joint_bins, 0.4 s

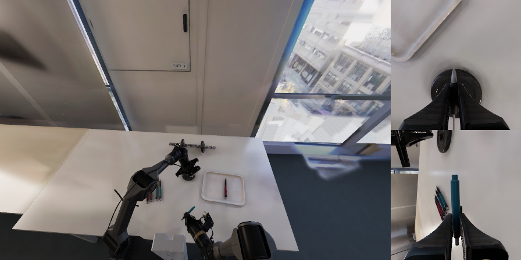R joints 97 99 -25 73 -53 63, 136 7 80, 71 51 -48, -32 -37 -87, 9. L joints -31 129 -105 -17 64 116, 388 14 64, -2 -22 -98, -65 74 -15, 9. Camera -100 -42 952, 71 4 -71, 6 -100 1

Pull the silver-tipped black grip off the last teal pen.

128 128 128 128 128 128 0 129 128 128 128 128 128 0
